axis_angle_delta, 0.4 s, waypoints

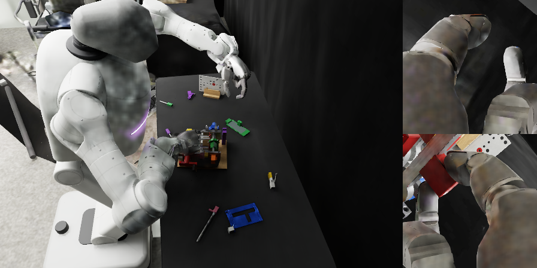R 307 20 144, 8 70 -71, -99 13 2, 16, tips -43 -82 195, -42 -106 196, -24 -78 97, -5 -82 91, 16 -87 80. L 493 65 305, -27 -63 -73, 92 -38 -1, 22, tips -44 79 195, -43 108 194, -25 77 99, -5 79 94, 14 83 85. Camera 259 -829 1058, 8 68 -73, 99 -12 0

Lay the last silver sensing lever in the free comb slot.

right position: -0.3 -0.1 -0.8; rotation: -0.22 0.67 -0.71 2.0; gripper: 0.0; index: 0.0 0.0 0.0
left position: 0.0 0.0 0.0; gripper: 2.4; thumb: 0.0 0.1 0.0; index: 0.0 0.0 0.0
